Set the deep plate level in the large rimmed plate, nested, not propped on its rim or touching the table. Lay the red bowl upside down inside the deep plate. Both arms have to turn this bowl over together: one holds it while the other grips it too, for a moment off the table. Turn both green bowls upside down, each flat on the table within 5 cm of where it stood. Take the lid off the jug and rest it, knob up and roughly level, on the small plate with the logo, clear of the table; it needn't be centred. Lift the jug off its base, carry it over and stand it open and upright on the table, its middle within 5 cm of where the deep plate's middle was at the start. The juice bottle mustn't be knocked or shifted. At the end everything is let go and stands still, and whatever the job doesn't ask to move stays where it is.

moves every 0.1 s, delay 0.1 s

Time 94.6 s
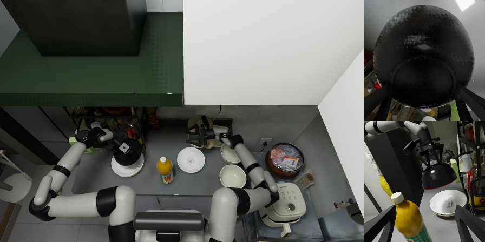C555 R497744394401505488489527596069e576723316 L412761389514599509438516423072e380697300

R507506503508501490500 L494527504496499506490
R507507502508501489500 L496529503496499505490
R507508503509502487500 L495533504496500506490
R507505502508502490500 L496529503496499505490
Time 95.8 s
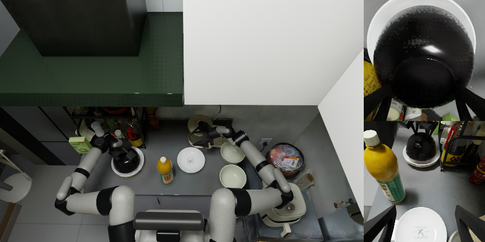C555 R508753394417555503496490599069e584709310 L407792391499600499439499421072e386716308

R521504490513496485500
R523502487513494486500
R525500485513493486500
R527499481513492486500
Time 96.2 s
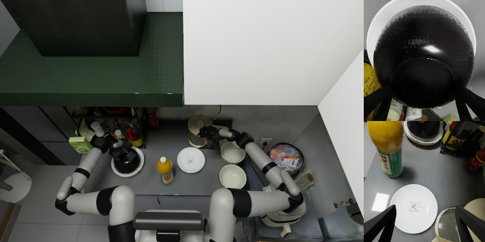C555 R517753389429570507484474595069e588700304 L408791391499600499438499421072e387716308

R527498479512490487500 Le499494501
R529497477511489488500 Le499494501
R529496475511489488500
R519497484506494493500 L500502497
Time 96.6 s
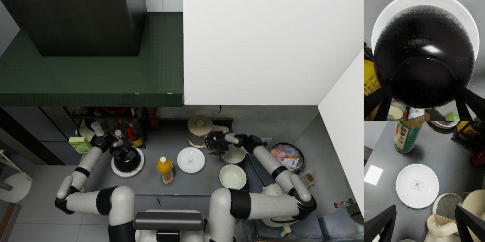C555 R526752381439579508466464587069e590691297 L408791392499600501438500422072e387715308

R518497483505493494500 L500503497
R520495478507489492500 L500502498
R521497482506492492500
R520495481505492493500
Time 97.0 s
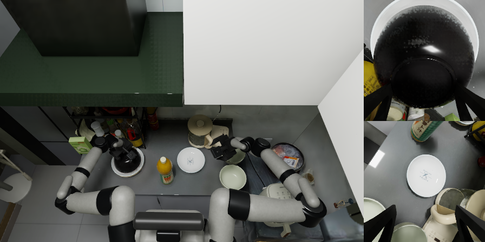C555 R534751374446584508453462580069e591682291 L408791392500600500438500422072e387715308

R522493476507489493500
R520494480505491493500
R522494481505492493500
R521493475507488493500
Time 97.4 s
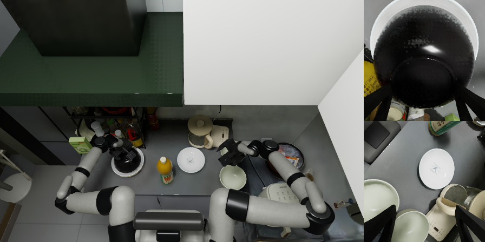C555 R541748366451587508439460568069e590674285 L408791392499600500438500422072e387715308

R520495479505491493500
R520494482505492493500
R518494479506490494500
R518494479505491494500
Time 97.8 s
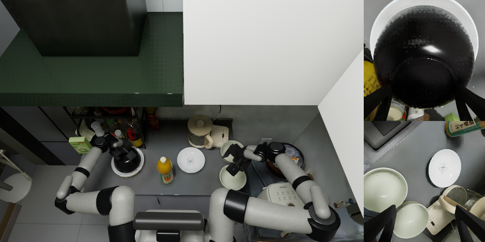C555 R549746357459591509426461555069e587667280 L408791392499600500438500422072e387715308

R511495489503496496500
R507496491502496497500
R508497489503495497500
R509497489503495497500
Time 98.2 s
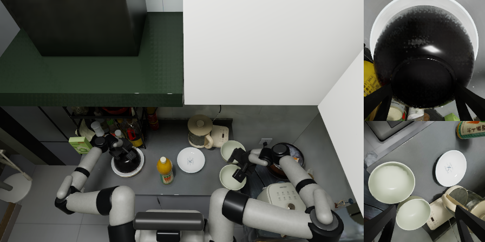C555 R553745353463592510421463548069e585662276 L408791392499600500438500422072e387715308

R507497491502496498500
R504497492501497498500
R504498493501497498500
R503498494502497499500
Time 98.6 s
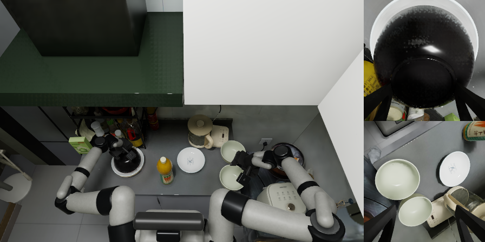C555 R556744350466593511417464543069e584659274 L408791392499600500438500422072e387715308

R503498494501498499500
R503498493501498499500
R503498494501498499500
R502499495
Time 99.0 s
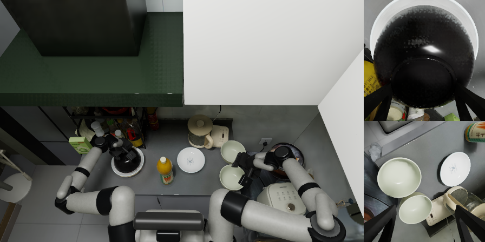C555 R557744349467594512416465541069e583658272 L408791392499600500438500422072e387715308

R499499498
R499499498
R499500498
R499500498
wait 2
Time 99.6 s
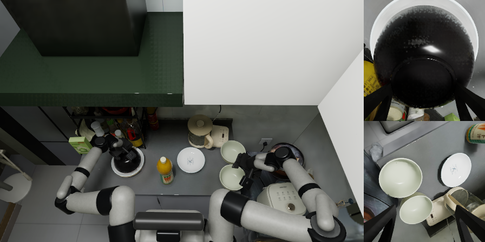C555 R557743348467594511416465541069e583658272 L408791392499600500438500422072e387715308

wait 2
L500501498
L501502496
L501504496
L501507498
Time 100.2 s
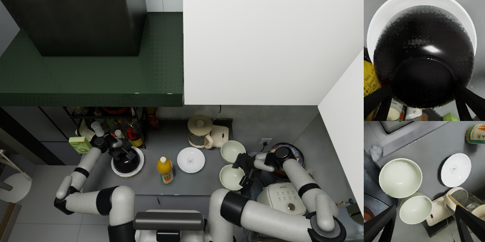C555 R557743348467594511416465541069e583658272 L407792391499600500439499421072e386715308

L503506499
L502506500
L503507500
L503507500
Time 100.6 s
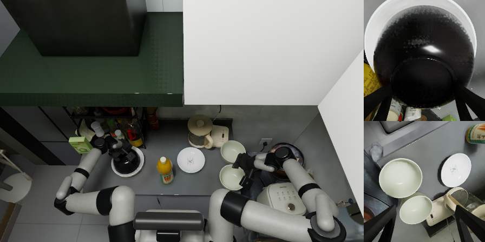C555 R557743348467594511416465541069e583658272 L407793391500600500439500421072e386715308

L501507499
L501508500
L501507500
L502507499
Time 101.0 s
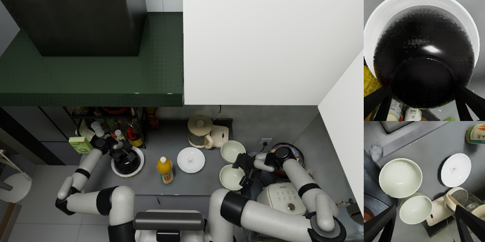C555 R557743348467594511416465541069e583658272 L407795391499600500439500421072e387717308

L502508499
L502508499
L502508499
L501509499
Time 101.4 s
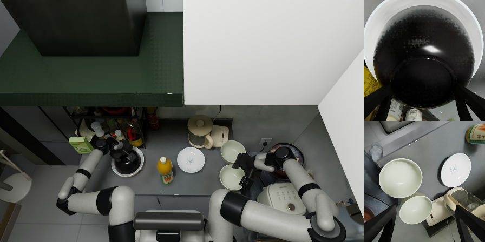C555 R557743348467594511416465541069e583658272 L408796392500600501439501421072e387718308

L500508498
L500500500500500500490
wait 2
L502502499
L502502499500500500515
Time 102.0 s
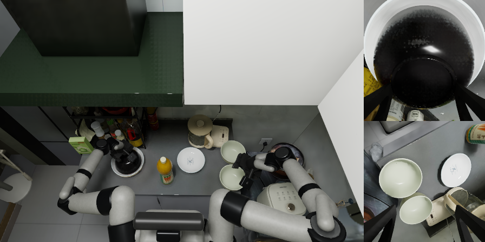C555 R557743348467594511416465541069e583658272 L408797392500600501439501421072e388718308

L501502499500501500515
L500502499499500500513
hold
hold
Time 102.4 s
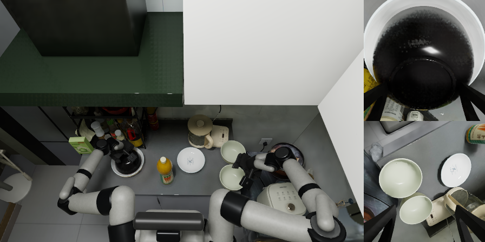C555 R557743348467594511416465541069e583658272 L408797392500600501439501421084e387718308

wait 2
L500490500
L500478500
L507464500501501499500
L516454504503502498500
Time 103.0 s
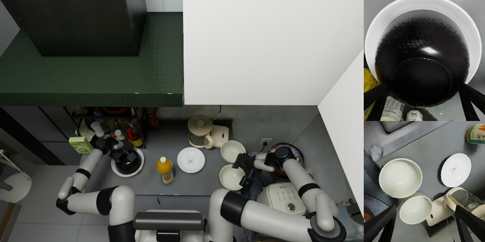C555 R557743348467594511416465541069e583658272 L409791391502600500439501421084e387715308

L529455505504504496460
L537460504505505495460
L543463504505505494471
L544463504505505494491
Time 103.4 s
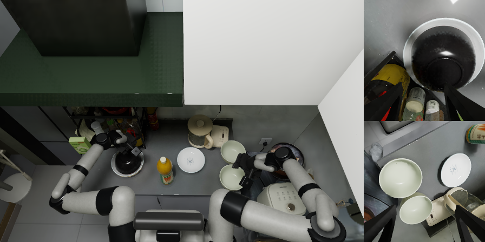C555 R557743348467594511416465541069e583658272 L424774393510599507434512425040e385709308

L544464504505505494500
L547465504505506494500
L549466504505506493500
L551466504505506493500e507496512
